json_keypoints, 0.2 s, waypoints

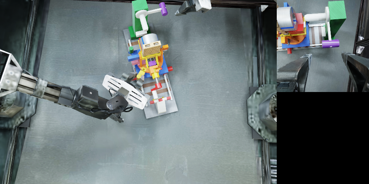R 285 -86 214, -13 61 -78, 97 24 3, 54. L 89 14 86, 64 -36 -67, -48 -88 2, 13. Camera -184 7 948, 25 1 -97, 5 -100 1
{"right": {"points": [300.0, -158.8, 308.2, 248.8, -94.9, 213.1, 320.5, -77.0, 215.1]}, "left": {"points": [11.5, 58.2, 166.5, 80.7, 0.0, 85.9, 96.6, 29.0, 85.4]}}

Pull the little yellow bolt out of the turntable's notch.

{"right": {"points": [315.0, -146.6, 300.5, 258.4, -86.2, 205.9, 329.8, -64.8, 206.2]}, "left": {"points": [20.2, 59.9, 166.5, 91.3, 4.7, 85.7, 105.4, 31.3, 85.6]}}
